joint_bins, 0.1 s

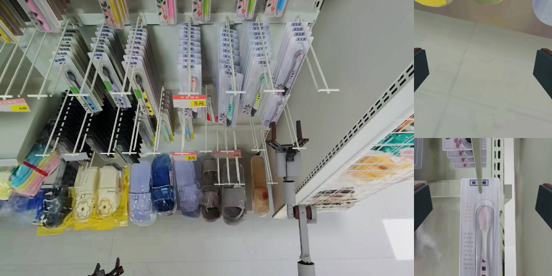R joints 128 -96 -72 -71 -28 -13 13, 850 -400 639, 85 -19 49, -21 -98 0, 78. L joints -80 -88 102 -102 14 46 -17, 637 401 136, 74 1 -68, 1 -100 -1, 78. Torso joints 129. Base. Camera 458 -24 1362, 48 -11 -87, -26 -97 -2

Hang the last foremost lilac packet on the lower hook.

117 127 124 112 130 134 129 253 128 128 128 128 128 128 128 255 128 128 128 128
